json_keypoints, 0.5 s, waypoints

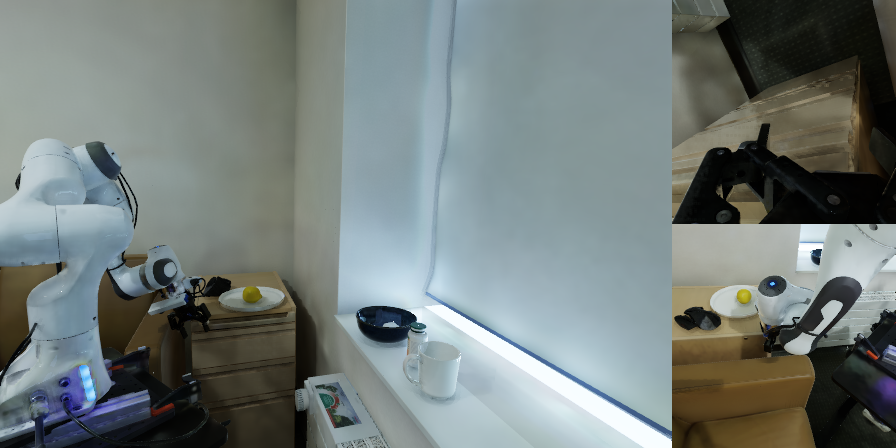R 456 313 137, 24 -23 -94, -47 82 -32, 85. Camera -207 -846 709, 78 61 -13, 62 -79 0
{"arm": {"points": [427.6, 341.4, 250.2, 480.9, 270.3, 154.1, 432.0, 356.6, 120.2]}}

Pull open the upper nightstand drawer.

{"arm": {"points": [450.5, 324.5, 249.6, 504.1, 253.9, 153.3, 454.8, 340.0, 119.7]}}
